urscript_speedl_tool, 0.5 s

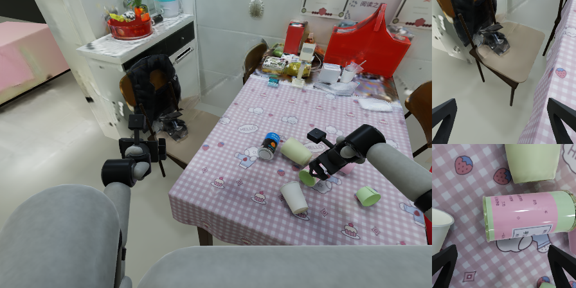R 361 580 455, -6 94 34, 83 -15 54, 89. L -223 505 494, -1 50 87, 100 1 0, 89. Base. Camera 698, 0 72 70, 100 0 0

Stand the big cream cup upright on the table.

speedl(in_tool([0.000, 0.000, 0.000, 0.00, 0.00, 0.00]), a=5) # right
rq_move(2) # right
speedl(in_tool([0.000, 0.000, 0.000, 0.00, 0.00, 0.00]), a=5) # left
rq_move(2) # left
set_base([0.048, -0.009, 0.046])
